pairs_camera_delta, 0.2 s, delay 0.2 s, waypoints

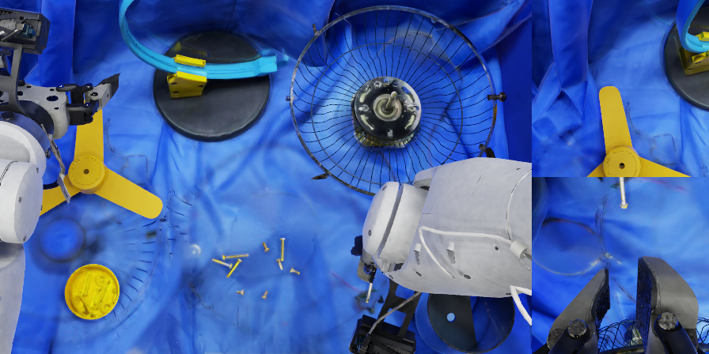R 148 111 923, 0 26 97, -95 -31 8, 16. L -245 -126 882, 9 -60 80, 99 12 -3, 120. Camera 1022, 0 -27 -96

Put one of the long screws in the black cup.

R: position x=+1 y=+14 z=+46 rotation rx=-0.6 ry=+0.3 rz=+0.7 grip=+1
